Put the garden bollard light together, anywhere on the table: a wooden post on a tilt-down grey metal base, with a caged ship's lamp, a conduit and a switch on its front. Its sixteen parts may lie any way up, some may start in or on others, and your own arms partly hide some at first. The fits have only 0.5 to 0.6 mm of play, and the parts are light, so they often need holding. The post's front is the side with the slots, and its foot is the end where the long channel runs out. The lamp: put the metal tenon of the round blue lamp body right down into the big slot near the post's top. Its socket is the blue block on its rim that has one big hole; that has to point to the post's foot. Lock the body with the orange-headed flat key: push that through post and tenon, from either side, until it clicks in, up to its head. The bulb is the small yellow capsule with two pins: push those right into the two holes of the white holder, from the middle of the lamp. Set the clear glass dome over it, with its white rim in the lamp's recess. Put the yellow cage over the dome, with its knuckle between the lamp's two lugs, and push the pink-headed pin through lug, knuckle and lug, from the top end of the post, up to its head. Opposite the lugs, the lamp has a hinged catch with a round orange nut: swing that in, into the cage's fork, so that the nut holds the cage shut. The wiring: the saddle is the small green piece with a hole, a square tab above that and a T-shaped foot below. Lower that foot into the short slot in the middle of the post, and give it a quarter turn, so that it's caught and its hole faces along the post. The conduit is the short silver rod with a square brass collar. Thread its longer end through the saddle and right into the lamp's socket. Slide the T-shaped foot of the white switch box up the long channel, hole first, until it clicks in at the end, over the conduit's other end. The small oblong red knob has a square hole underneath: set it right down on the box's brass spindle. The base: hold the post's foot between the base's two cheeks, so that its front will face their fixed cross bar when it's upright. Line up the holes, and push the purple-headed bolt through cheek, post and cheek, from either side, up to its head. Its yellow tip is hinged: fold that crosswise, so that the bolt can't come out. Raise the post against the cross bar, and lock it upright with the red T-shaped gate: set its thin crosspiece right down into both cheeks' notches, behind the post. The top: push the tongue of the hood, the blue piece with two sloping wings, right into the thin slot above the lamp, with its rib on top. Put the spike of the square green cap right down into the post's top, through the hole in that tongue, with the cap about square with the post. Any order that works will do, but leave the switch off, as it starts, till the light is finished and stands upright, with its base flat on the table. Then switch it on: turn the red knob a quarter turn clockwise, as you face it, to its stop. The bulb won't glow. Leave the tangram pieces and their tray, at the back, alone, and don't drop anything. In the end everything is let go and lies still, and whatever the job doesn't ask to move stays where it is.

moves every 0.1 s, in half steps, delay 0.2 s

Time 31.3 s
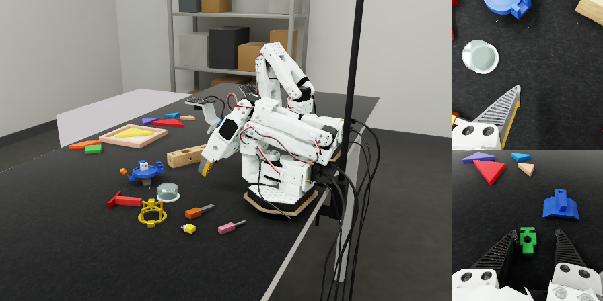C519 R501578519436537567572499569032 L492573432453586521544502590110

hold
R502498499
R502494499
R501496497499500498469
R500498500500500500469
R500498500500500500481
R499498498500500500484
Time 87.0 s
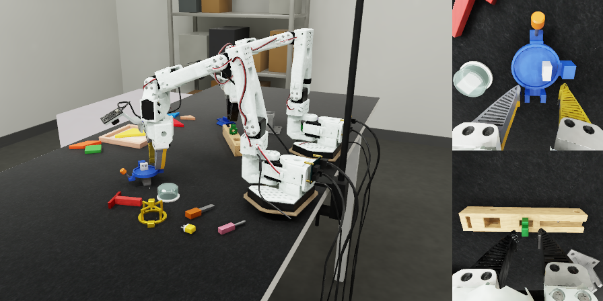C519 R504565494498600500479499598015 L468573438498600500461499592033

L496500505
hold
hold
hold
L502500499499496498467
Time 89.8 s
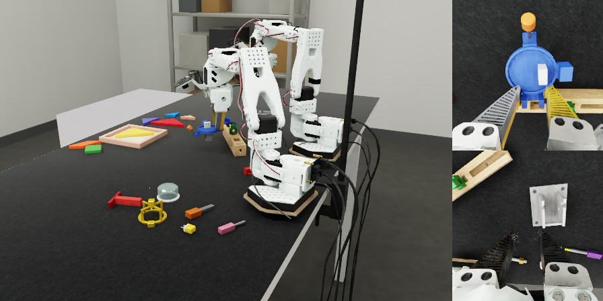C519 R524554512498600501533499594015 L501565481497600504484496599020

R503504501 L549504513497508499490
L522516504
L507514496
L504504498
L500498504
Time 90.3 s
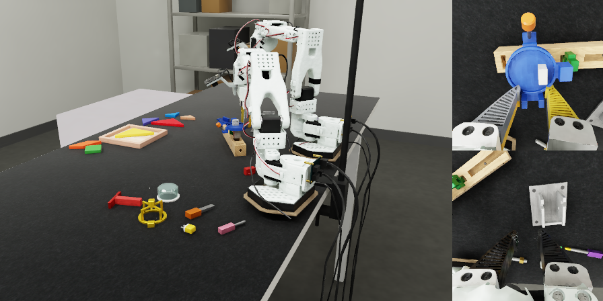C519 R524554513498600501534500594015 L513567483499600499489501599020

L501496506
L500496504
L500496504
L500498504
hold
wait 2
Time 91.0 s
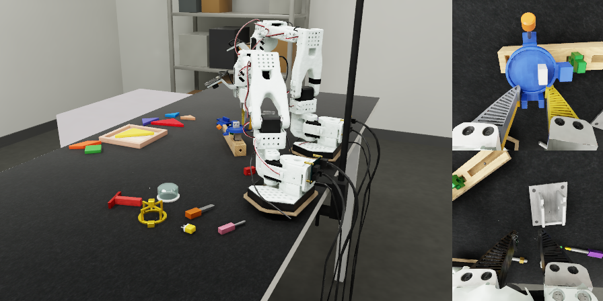C519 R524554513498600501534500594015 L513567484498600500489500599020

hold
L499498503503502501490
L498494505507504501490
L500498504505502502490
L500498504
L499500503
hold
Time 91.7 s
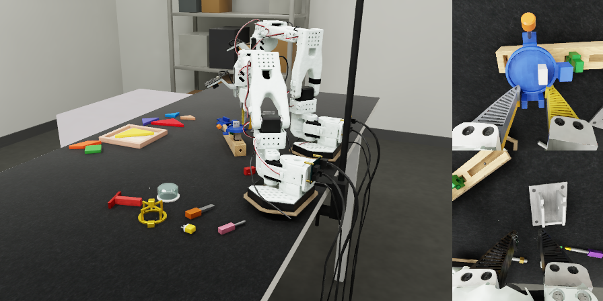C519 R524554513498600501534500594015 L513567484498600501489499599020

L499500503
L497500504
L497502504
L499504503
L498510501
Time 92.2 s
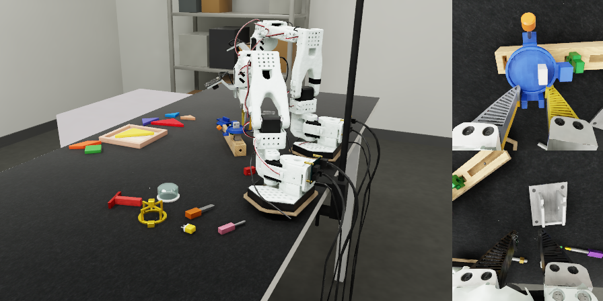C519 R524554513498600501534500594015 L513568484498600502490498599020

L498512501
L498506501
L498508501500500500490
L500512500
L500516500498502501490
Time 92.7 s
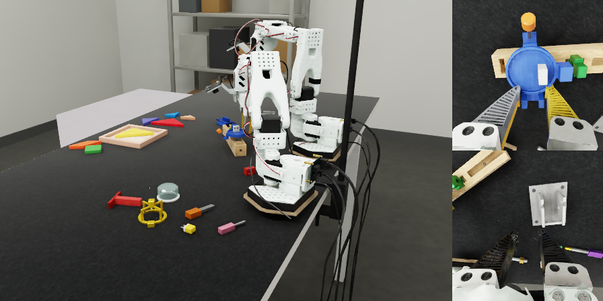C519 R524554513498600501534500594015 L513570484498600502490498599020

L499512498
L499512498500498500490
L500516500
L498512501
L499508498
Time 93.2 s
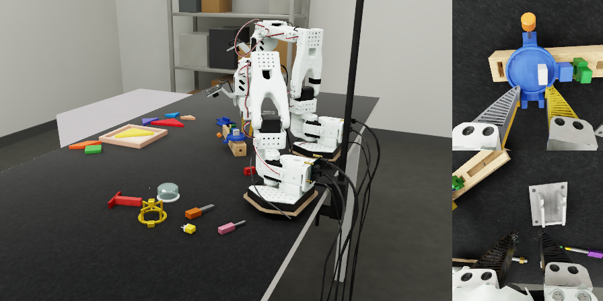C519 R524554513498600501534500594015 L513572484498600501490498599020

L499510498498498501490
L499510498
L499508498
L498510496
L499508498
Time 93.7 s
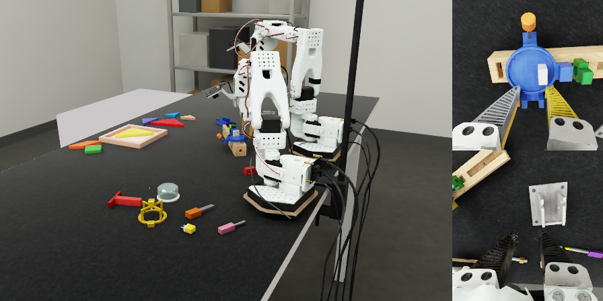C519 R524554513498600501534500594015 L513572484498600502489498599020

L499508498
L499508498
L499508498
L499506498
L499506498
L500504500
hold
L500500500
L500500500
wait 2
L502496499500500500514
L504492503503502501507
L503492501503502501505
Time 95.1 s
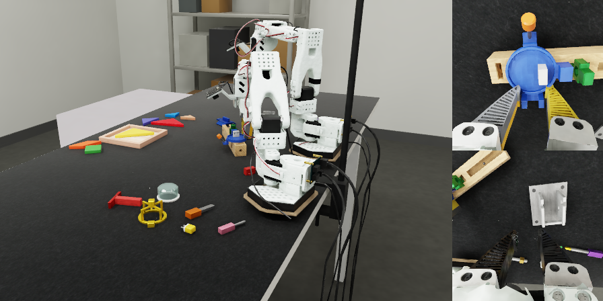C519 R524554513499600501534500594015 L513573484498600501489498599021

L502484504507500501500
L502484504507500501500
L502478508510502502500
L502478508509502500500
L502480508509502500500
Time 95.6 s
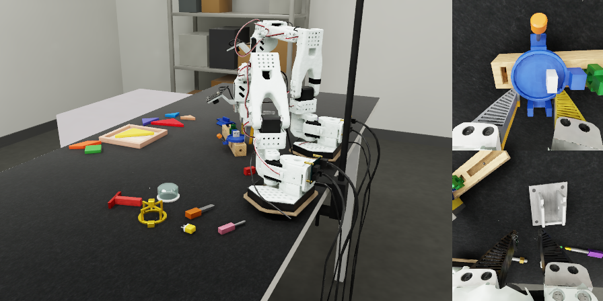C519 R524554513499600501534500594015 L513575483499600498489502599028

L502480508507500501500
L500488504
L501492502
L501494502
L499496503
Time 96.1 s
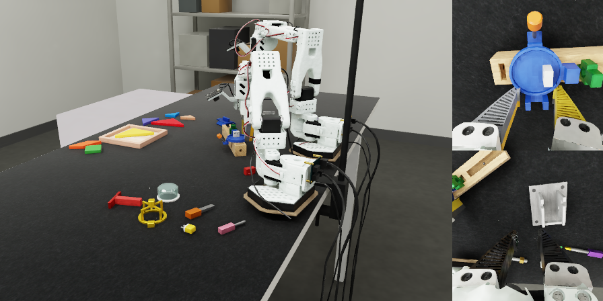C519 R524554513499600501534500594015 L513574483498600501489499599028

hold
hold
hold
hold
L488480495
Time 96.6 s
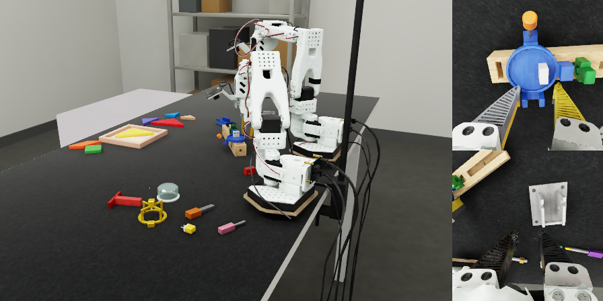C519 R524554513499600501534500594015 L513573484498600503489497599028

L475460491500498500500
L444462470500492500500
L413478450497486499500
L409490430493482499500
L415490427497482499500
L423492421497482499500
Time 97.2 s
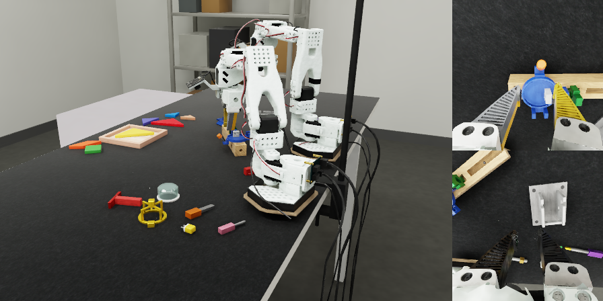C519 R524554513499600501534500594015 L498565476497600502478497598028

L427494416500480500500
L438496411504480503500
L446498404504480503500
L461502399501478502500
L468502395501478502500
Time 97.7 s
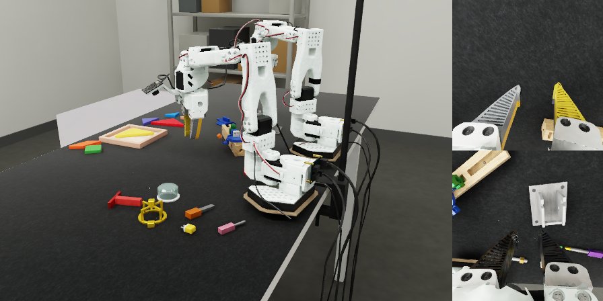C519 R524554513499600501534500594015 L481564452498600500461499592028

L487506392501478502500
L497510391501476502500
L515518395501474502500
L528524398501472502500
L541530413501476502500
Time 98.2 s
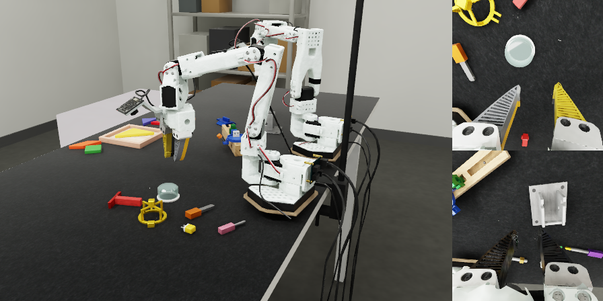C519 R524554513499600501534500594015 L479566424498600500442499581028

L546534429501478502500
L539528453500484500500
L527520470499486503500
L512512485499494503500
L502504495
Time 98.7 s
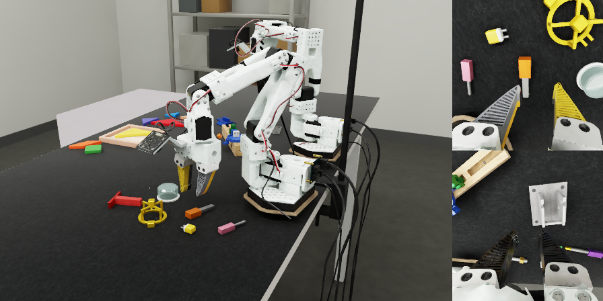C519 R524554513499600501535500594015 L489572408499600500428499569028

L498502496
L498502496
L498502496
L498502496
hold
hold
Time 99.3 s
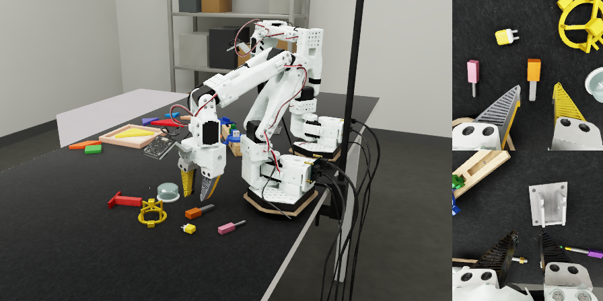C519 R524554513499600501535500594015 L489573407499600500427499569028

hold
hold
L491508491
L484516481
L494522488
L502524499501498497500
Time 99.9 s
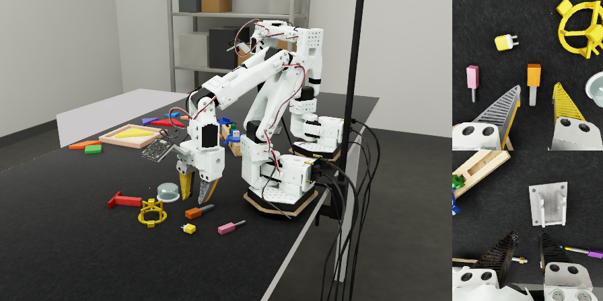C519 R524554513499600501535500594015 L488575405499600500428499569028

L506522508
L503520510
L493512508
L488504506500500500500
L490500503
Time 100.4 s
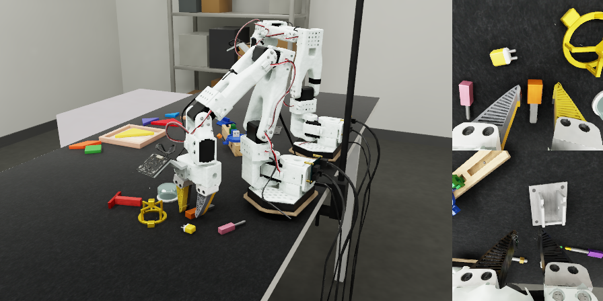C519 R524554513499600501535500594015 L488580406499600500428499570028

L495500503
L496500502
hold
hold
hold
hold
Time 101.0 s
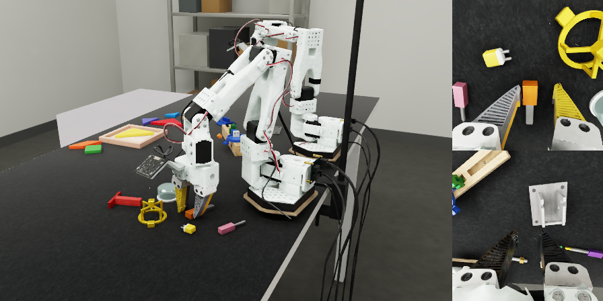C519 R524554513499600501535500594015 L487580406499600500428499570028

hold
L498500501500500500472
L500500500500500500472
L503500501500500500484
L500500500500500500487
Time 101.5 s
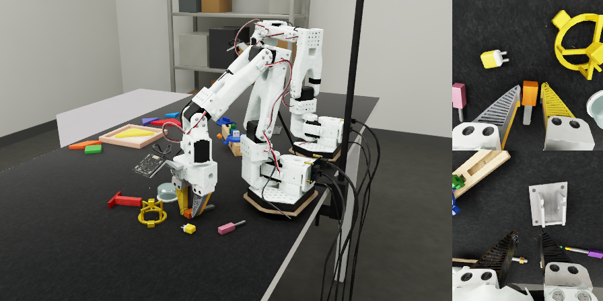C519 R524554513499600501535500594015 L486579406498600500428499569015

L500500500500500500487
L502500499500500500487
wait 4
L497480504500504500490
L495458507500506500490
L477458539501532497490
L464470570501558493490
L472486589500566491490
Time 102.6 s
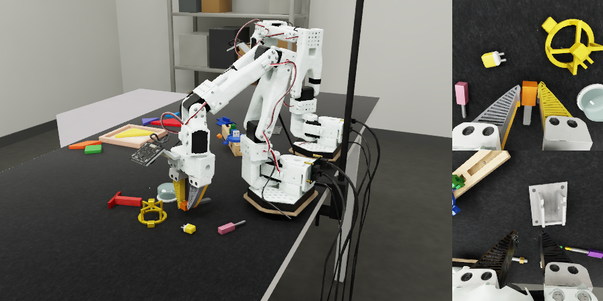C519 R524554513499600501535500594015 L482574409493600498436497577013

L480496596500566491490
L495500599498564492490
L505500601498564492490
L519504598495560491490
L529504595496558493490
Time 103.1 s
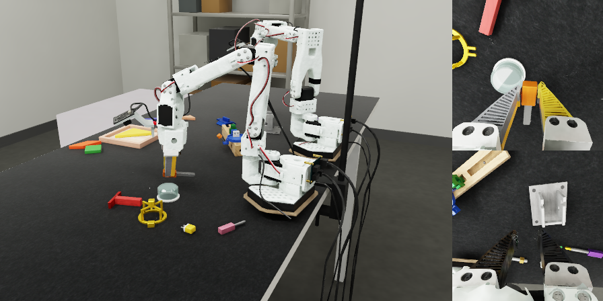C519 R524554513499600501535500594015 L475572435494600502491498600013

L545508591495556494490
L552512588495556494490
L552516574495548496490
L550516562496540497490
L534524532495524496490
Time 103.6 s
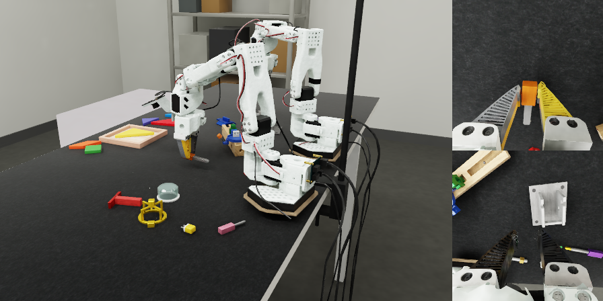C519 R524554513499600501535500594015 L485575460496600504541498591013

L518530509494510497490
L508522498495502496490
L503510501
L502504504
L503504501
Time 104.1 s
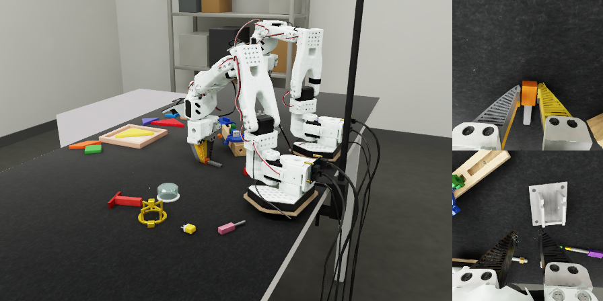C519 R524554513499600501535500594015 L490579464499600500550501586013

L503504501
L503504501
L503504501
L502504499
L502504499
L502504499
hold
L496498500501500502514
L488492499504500503510
L489492497504500503507
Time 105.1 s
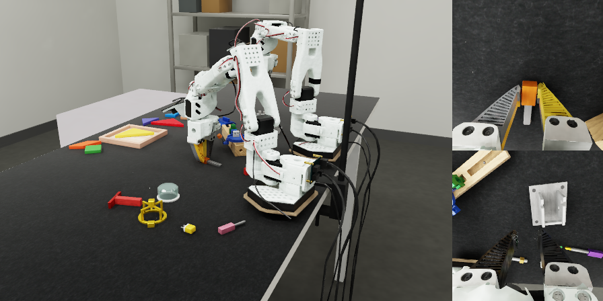C519 R524554513499600501535500594015 L490579464499600500551500586014

L493494495
L495496496
L495494496
L495494496
L495496496
